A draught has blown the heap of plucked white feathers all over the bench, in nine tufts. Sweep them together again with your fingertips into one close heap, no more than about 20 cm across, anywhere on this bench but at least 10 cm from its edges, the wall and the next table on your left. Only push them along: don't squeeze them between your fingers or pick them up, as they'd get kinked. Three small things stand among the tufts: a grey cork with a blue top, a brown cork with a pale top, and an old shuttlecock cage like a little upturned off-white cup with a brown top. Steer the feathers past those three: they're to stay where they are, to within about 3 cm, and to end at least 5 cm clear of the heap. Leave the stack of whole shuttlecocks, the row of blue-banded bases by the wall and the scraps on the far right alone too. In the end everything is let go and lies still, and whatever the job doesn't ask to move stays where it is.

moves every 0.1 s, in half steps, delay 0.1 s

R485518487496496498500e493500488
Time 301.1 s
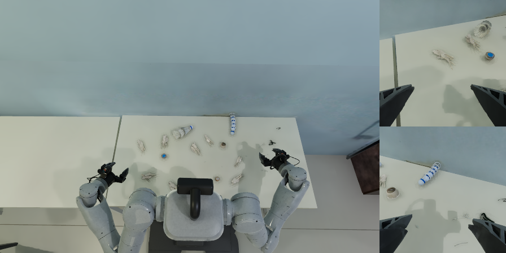C562 R613797372474557578595499533079e587784260 L407802351532559574592499461079e432773238

R447564453488486493500e474496455
R401610407477476489500e448488417
R369630367469468488500e430476392
R362616349469466490500e426460388
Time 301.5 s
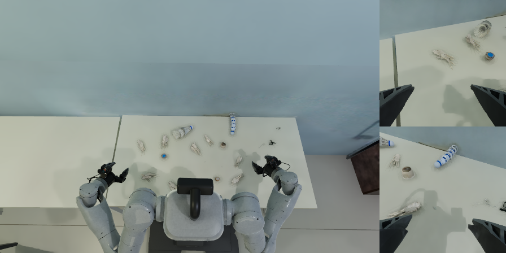C562 R600811360470566569590496544079e581782251 L407802351532559574592499461079e432773238

R381584362476470495500e435454403
R421550404484480499500e457464436
R466520456492492500500e480482471
R489504489
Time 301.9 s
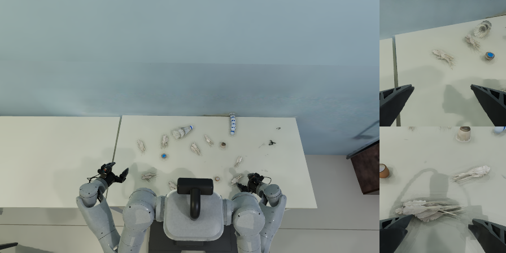C562 R581825338462576553581500559079e571776235 L407802351532559574592499461079e432773238

hold
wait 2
L508512496498498500500e510500493
L531544480494494500500e537496478
L566580460488490501500e574488460
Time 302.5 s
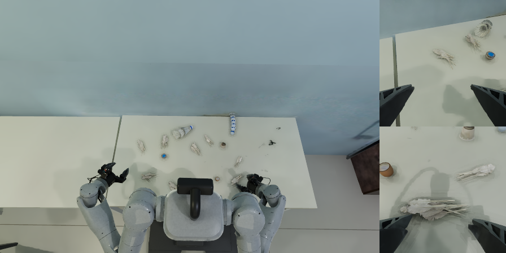C562 R580826338462576552581500559079e570775234 L407804350530559574593499463079e435773237

L597596447486486499500e605478448
L615582446488484499500e625464447
L618556452492480498500e634452455
L602524467498476500500e632442467
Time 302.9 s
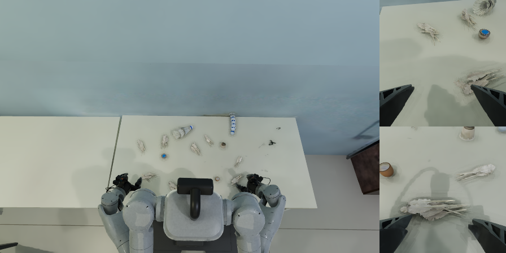C562 R580826338462576552581500559079e570775234 L425821340521566572597498474079e455768228

L579498480500474502500e619442480
L554484491502478502500e594450493
L530482498502486502500e558468499
L512492499e524486501
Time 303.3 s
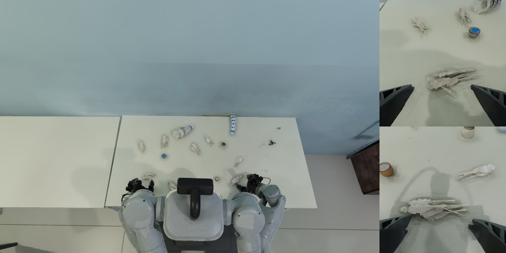C562 R580826338462576552581500559079e570775234 L437822336508566574599499490079e475759224

L504496500
hold
hold
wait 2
R498504500500500500460 L500510502500500500460
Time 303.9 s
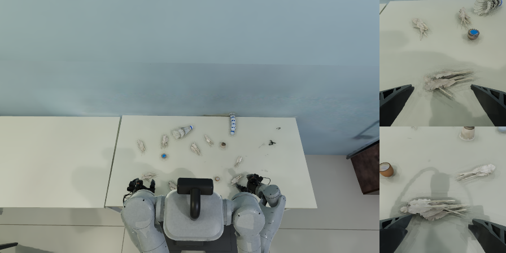C562 R580826338462576552581500559079e570775234 L439821336506566575600500492079e478757224

R498510500500500500460 L500518504500500500460
R498512500500500500460 L500524506500500500460e461502488
R500512500500500500477e512490493 L500524508502500500474e449500483
R498512502500500500489e514490493 L506526502500502498486
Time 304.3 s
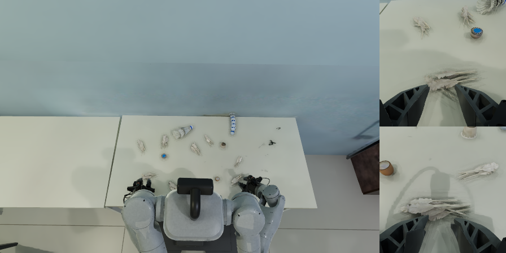C562 R580827338462576552580500559032e570775234 L438824338505566575600501493030e475758224

R498514498 L504526502498502498495
R498512500 L500524506e470506498
R500512500 L500524506e466506496
R495508510500496500500 L505516514500506500500
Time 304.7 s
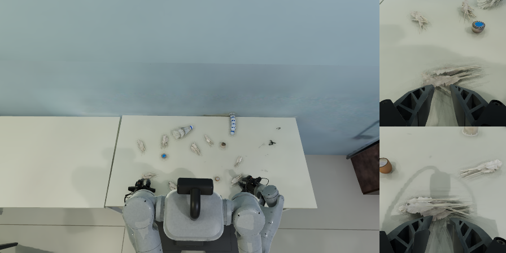C562 R579829338461577551580500560025e572775234 L438828338506566575600500492021e469759223

R489504519502492500500 L503508524498510500500
R485500525502490500500 L502500532500512500500
R485500525500490500500 L500500532500512500500
R489500523500490500500e533502516 L499502526498510500500
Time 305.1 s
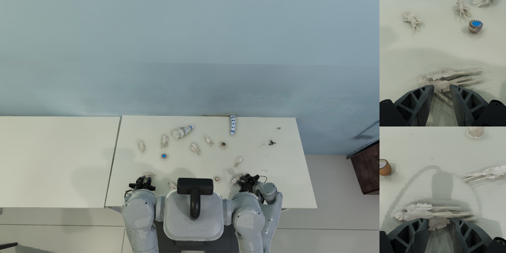C562 R577830341459576550577500564025e575776236 L439830343511566574599500485021e462763224

R489500521500484498500e543498520 L497500522498522500500
R489500519500480498500 L497500520500534500500
R487498521502478500500 L493502520498538502500
R487500521502480500500 L497502520498538502500
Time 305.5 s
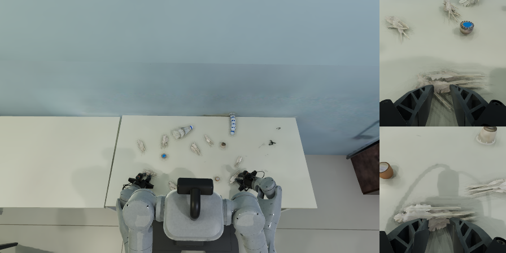C562 R574830344454577544569500572025e582776241 L440830347525567570595499467021e449768228

R485500519500484500500 L497500522498540502500
R485498519500484500500e543492526 L497500522498540502500
R485498519500486500500e545488524 L499500522500538502500
R487502517500488500500 L501500522500538502500
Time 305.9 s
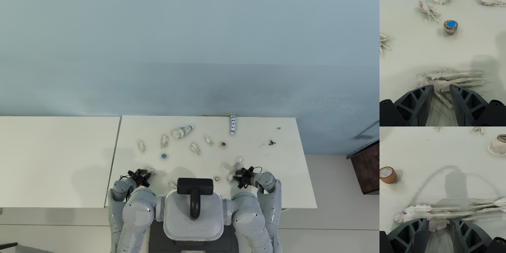C562 R571830348448577539560500580025e588777246 L441830350543569559581500442021e431771236

R483502517500490500500 L505500520498538502500
R483500517502490500500 L507500520498538502500
R483498517502490500500 L509500520498540502500
R483500515500490500500e529492522 L509500520498540502500
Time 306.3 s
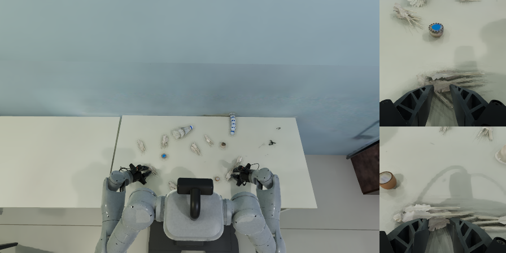C562 R567830350446576535554500584025e593776250 L443830354556570544562500422021e418771247

R483498517500492500500e529490522 L513500519500538502500
R485500515500492498500 L517500519500538502500
R481500515 L521500517498538502500
R481500515500496500500 L521498519500536502500
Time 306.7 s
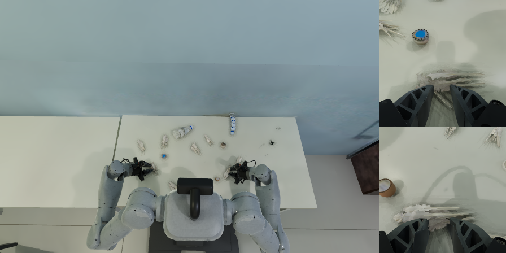C562 R563830353444577531549500587025e597776255 L446830357565571526538500407021e408771261

R487500513 L517500513500524502500e467482554
R489500513 L519500511500518502500e468478546
R485500513 L522502507498522502500
R481498515502498500500e509500516 L526500509500524502500
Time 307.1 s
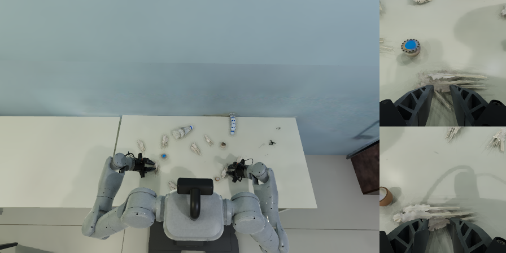C562 R560830355443577530548501588025e597777257 L450830359568572514520500402021e402768271

R483498513e511498513 L521498511500518502500
R483498511 L522498507500512502500e486486531
R481498513 L524500505500508502500e485484525
R479498515 L526500501500508502500
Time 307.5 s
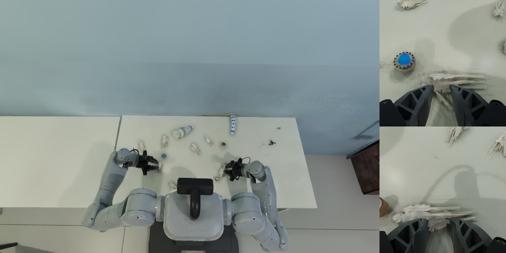C562 R556830357443577530547500588025e598777260 L455830360568573506509500400021e400768279

R479498517502498500500 L530498502500508500500
R477498515 L530498504500506502500
R487498513 L520498503e493492516
R487498511 L520498503500490500500e492488494
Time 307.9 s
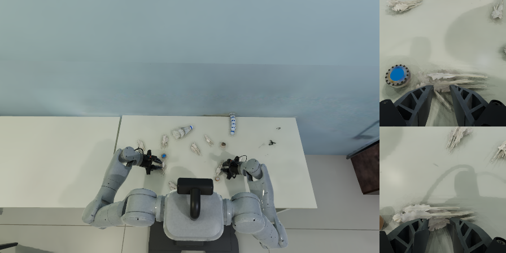C562 R552830359443576530546500589025e597779262 L461830360568573503505500400021e400768281

R485498513 L520500501500476502500
R481500513 L528498495498476500500
R481500515 L528496497500482498500
R481498515 L528496505500486500500
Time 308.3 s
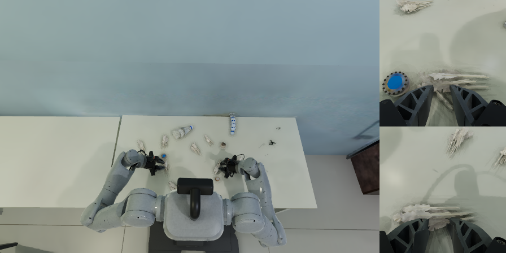C562 R548830361443577530546500589025e596780264 L465830361566574512518500402021e400767278

R479498515 L530498504500488500500
R479500515 L532498506500488500500
R479500515 L530500506500488500500
R479500515 L530500506500488500500
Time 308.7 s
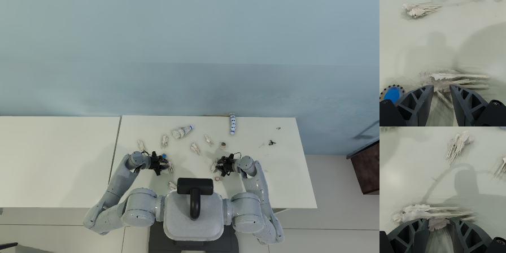C562 R544830363443576530546500589025e595781267 L471830362564574519528500404021e402770276

R485498513 L522500503500492500500
R485498513 L524498503
R483500515 L524500509500496502500
R479500515500498500500 L529498513
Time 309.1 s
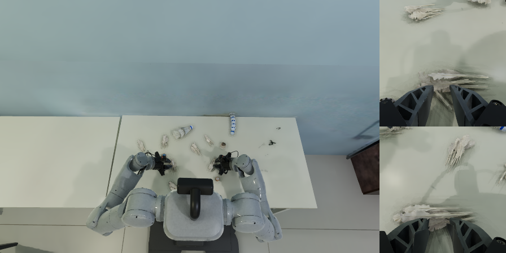C562 R541830365443576530546500589025e594783270 L476830363563575522533500406021e405772276

R479500515 L531496512500498500500
R479500515 L529496513500496500500
R479500513 L531496512
R479498515 L531498510500498500500
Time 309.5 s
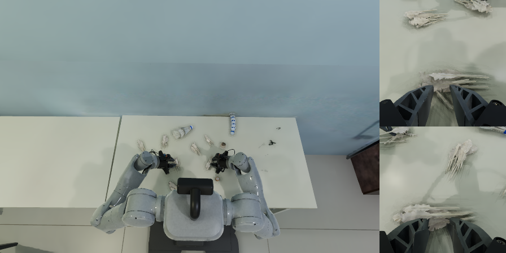C562 R536830367443577529545500589025e592784273 L481830365562575523535500406021e407776278

R479498515 L529498513500496500500
R487500513 L518498509
R487500511 L520498509
R485500513 L523498513
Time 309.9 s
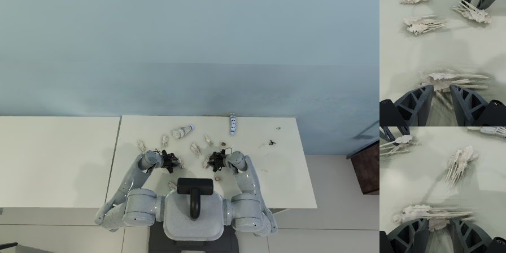C562 R532830369443577529545500589025e590786276 L486830367561575524537500407021e410778280

R479500515 L529498515
R479500515 L527500515
R479500515 L527500513
R479498515 L525502513500498502500
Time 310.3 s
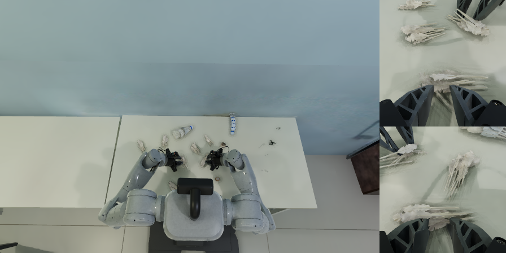C562 R528830372443577529545500589025e588787279 L492830369561575524537500407021e413781284

R479498515 L527502513
R479500515 L529500513
R487500513 L519500511
R487500511 L517500511
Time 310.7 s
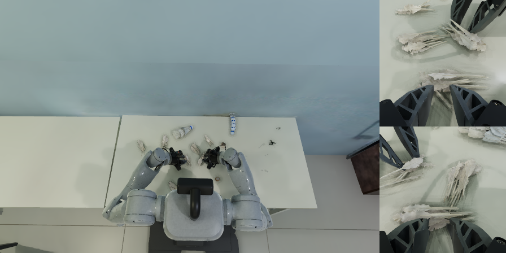C562 R524830374442576529545500589025e586788282 L497830371561575525538500407021e417783287

R483500513e479510511 L521502513
R477500515e475510513 L527500513
R477498515 L527500513498498502500
R481498513 L523500513e527514515
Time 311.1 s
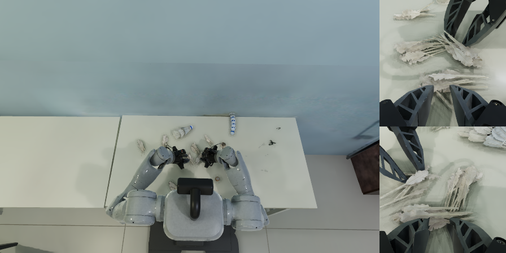C562 R520830376443577529545500589025e583789284 L502830373560576525538500407021e420785290

R496492504 L506492508e514508505
R510484499 L490484499
R528456497496500494500 L474456507502508500500
R538432496489500489500 L469432516504516500500
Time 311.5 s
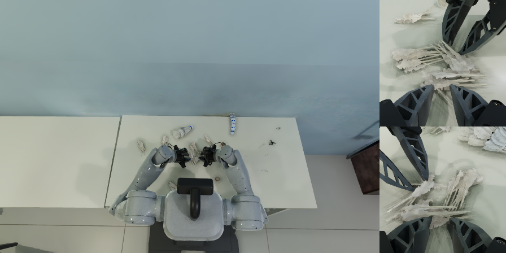C562 R520828376443577528545501589025e584788286 L503828373560576524537499407021e421785292

R568420500493494476489 L440420543508524502505
R592424499494486466489 L423424554508532502505
R606426500499490476493 L405430565508534508500
R604426501504498492500 L407430565509534510500
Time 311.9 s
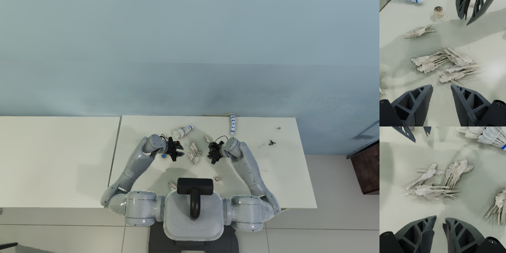C562 R534814373454587519541502591015e597779294 L491813379564576513517503401025e412776303

R604430497 L409428563507534512500
R604432493e577424476 L409430563507534514500
R566458499e555442487 L444456543505518510500e485444551
R534488504502502494500 L479484521e487468519
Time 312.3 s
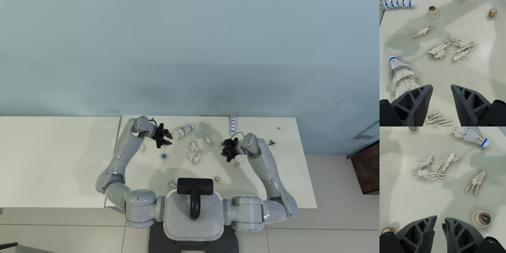C562 R552800372455587519540501592014e610768292 L475800390560580502492508401025e408765316

R502500500 L496502500
hold
L496498502
L496498502
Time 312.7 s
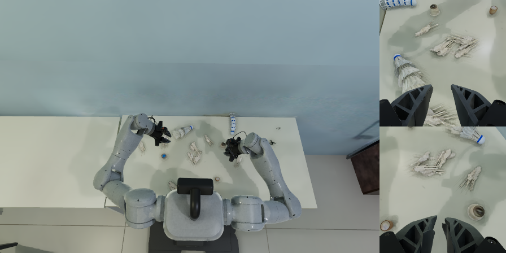C562 R554800372456588519541500591014e612766292 L474800391559581501491508401025e407762318

hold
hold
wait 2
L500506502500502502500e502498504
L498526508500510506500e507494516
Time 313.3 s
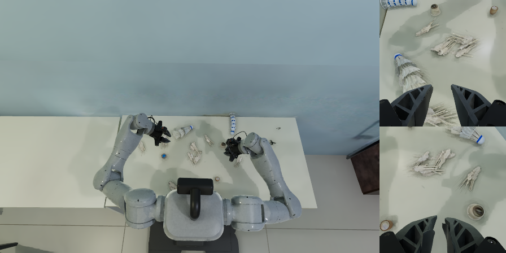C562 R554800372456588520541500591014e613766292 L474800391559581501491508401025e407761319

L495552514501518512500e512486529
L487572521501524518500e518478541
L473580523501528524500e521472549
L455580526499528528500e523466551
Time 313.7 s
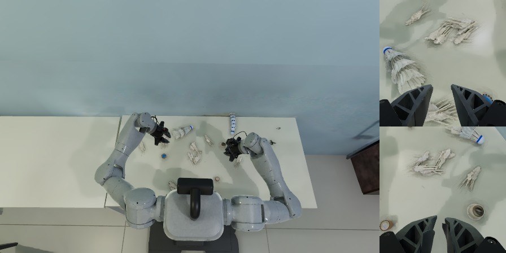C562 R554800372456588520541500591014e613766292 L471810394551586494477507403025e409758325

L437570529502526530500e523462549
L429556530501524528500e518462543
L435538525501518524500e516468533
L455520516501510516500e511478521
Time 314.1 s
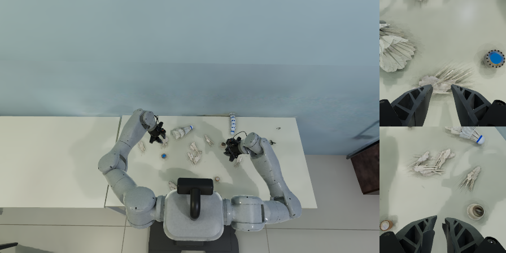C562 R554800372456588520541500591014e613766292 L459823400532594488459502409025e412752333

L480506507500504508500e504490508
hold
hold
hold
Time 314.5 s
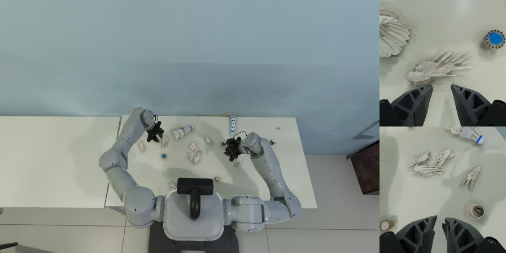C562 R554800372456588520541500591014e613766292 L455825401527595487457500410025e414749335

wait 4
L504512500
L508524500
L510532497
L506530496e504494506
L514518491500502500500e498486506
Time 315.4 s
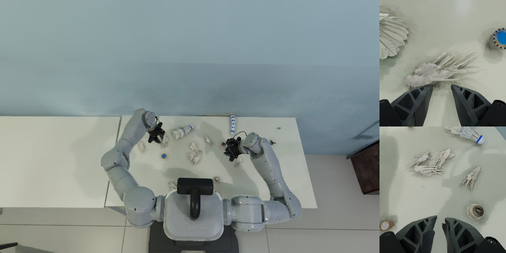C562 R554800372456588520541500591014e613766292 L457829401527595487457500410025e415750336

L517504489500506502500
L525498487500506500500
L529498486500506498500
L531500484
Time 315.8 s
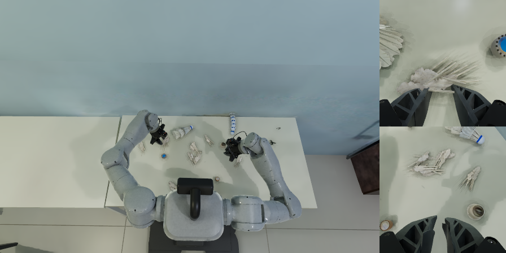C562 R554800372456588520541500591014e613766292 L460830399526596486454500411025e415749337

L529502482500506500500e498486504
L529502482500506500500e498482506
L523500487500506500500
L518500491
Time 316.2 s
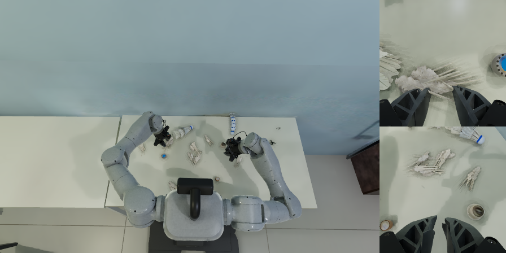C562 R554800372456588520541500591014e613766292 L466830396525596485450500413025e415747338

L519500489500492500500
L527498485500482500500
L529500480500478498500
L521500485500482498500e486490493
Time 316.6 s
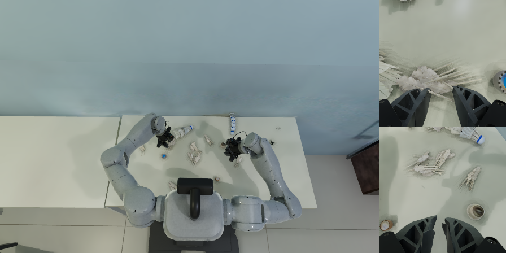C562 R554800372456588520541500591014e613766292 L470830394526596488457500409025e414747337

L523500485500488498500e492488498
L521500489500492500500
L527500487500494500500
L529500488500492500500
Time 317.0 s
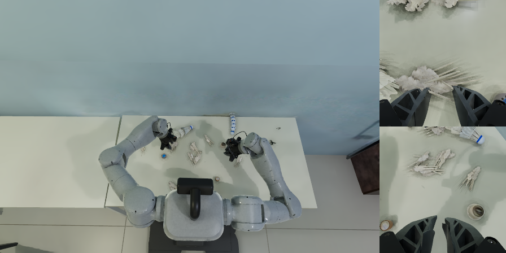C562 R554800372456588520541500591014e613766292 L475830392527596490466500406025e413746336

L535500486500494498500
L533500486500494498500
L533498486500492498500
L533498486498492498500
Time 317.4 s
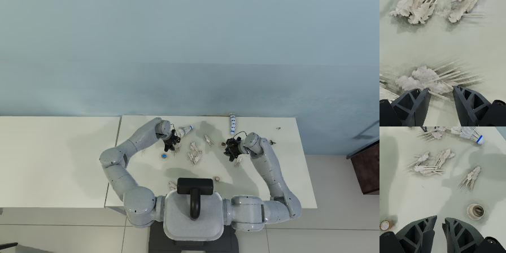C562 R554800372456588520541500591014e613766292 L480830390528596492471500404025e413747336

L525500489
L524500491500498498500
L528500491
L534498490500498498500
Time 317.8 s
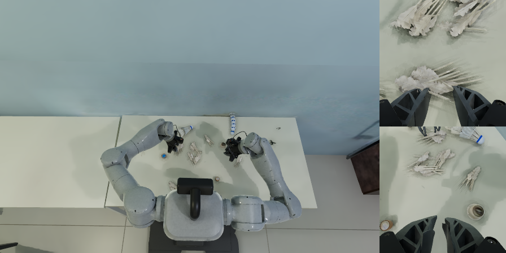C562 R554800372456588520541500591014e613766292 L485831388528596493475500403025e415748337

L536498490
L534500490500498500500
L533500488
L533500488500498498500
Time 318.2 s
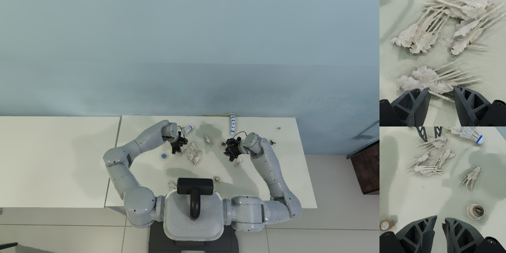C562 R554800372456588520541500591014e613766292 L491830387528596493476500403025e417749338

L531500488
L524500491
L524498493
L528500493
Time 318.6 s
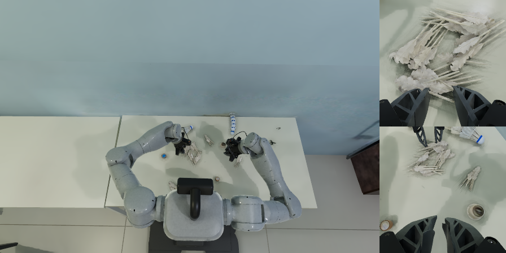C562 R554800372456588520541500591014e613766292 L495830386528596493477500403025e419750339

L534500490
L516492493
L496484498
L474454503498492496500
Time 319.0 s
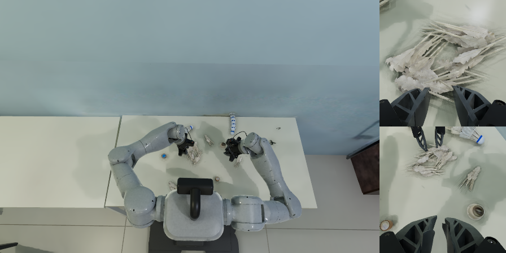C562 R554800372456588520541500591014e613766292 L499830384529596493477500403025e420750339

L466428504497486490500
L438420507497476484500
L414424505497468482500
L438458505499478490500
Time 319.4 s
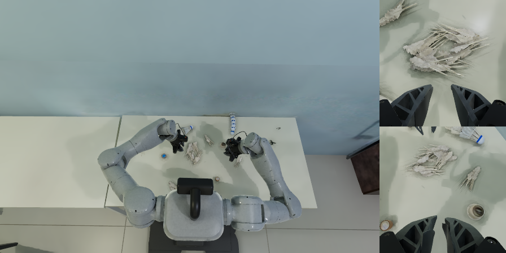C562 R554800372456588520541500591014e613766292 L490817385537593495489499401025e411747335

L484486501500494498500
L506500494
hold
hold
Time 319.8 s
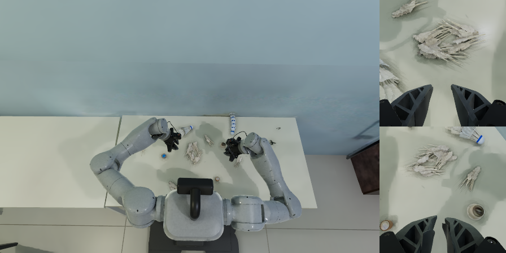C562 R554800372456588520541500591014e613765292 L485813385539592497495499400025e406745330

hold
R518518499498500496500e506492496
R566560495493498488500e521474481
R619606486489498479500e536454468
R655624474487502475500e542440462
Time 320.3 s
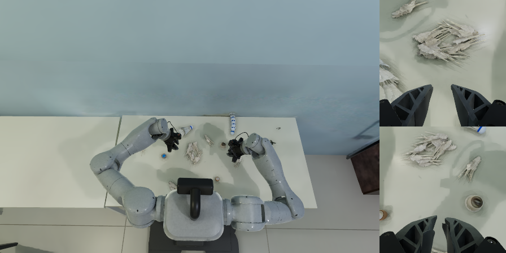C562 R562807372461590518539499592014e615762290 L485813385539592497495499400025e406745330

R650610466487504479500e536440466
R609572470491504484500e525456479
R549532483496502492500e510480491
R510510493
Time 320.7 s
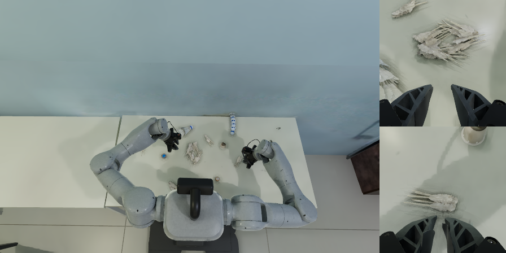C562 R587824368473595513540499591014e621753284 L485813385539592497495499400025e405745330

hold
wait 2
L500500502500498498500e498504496
L494500506502496498500e498510492
L487502511502492498500e495518486
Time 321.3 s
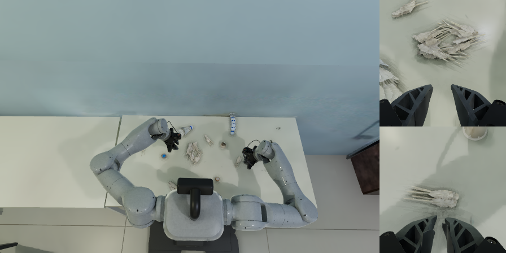C562 R587825367474596512540499592014e622752284 L485813385540592497496499400025e405746329

L477502515502488496500e495526478
L467506520500484494500e493534472
L451510523500480496500e492538464
L435514523500476498500e490538458
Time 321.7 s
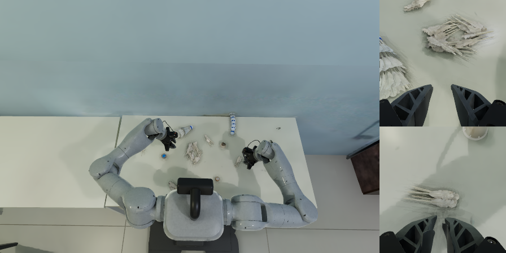C562 R587825367473596512540499592014e622752284 L479814389542591502504500400025e404751325

L419516520500474498500e487538451
L403522517498470500500e487536447
L390526510498468502500e487532443
L380528502496468504500e487528441
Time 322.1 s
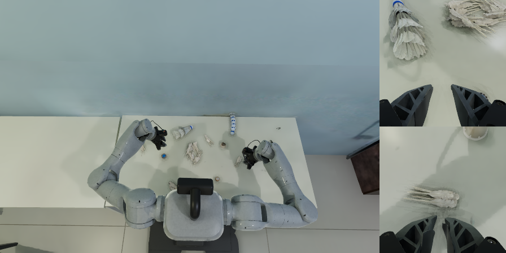C562 R587825367473596512540499592014e622752284 L463817392540591509522500403025e402758315

L373528493496468506500e487522443
L373526487496468508500e487516445
L379522478495472510500e489510448
L391518476495476510500e490508456
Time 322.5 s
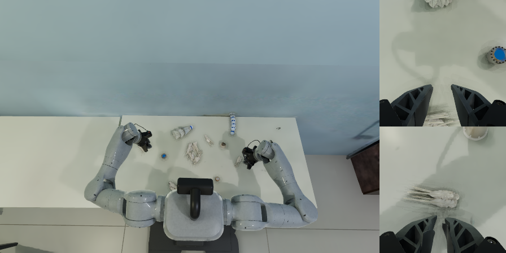C562 R587825367473596512540499592014e622752284 L438822391532593515542500409025e399762305

L407514477496478508500e492504462
L429512480496484506500e495502472
L455508484496490504500e497500484
L482504493e500500492
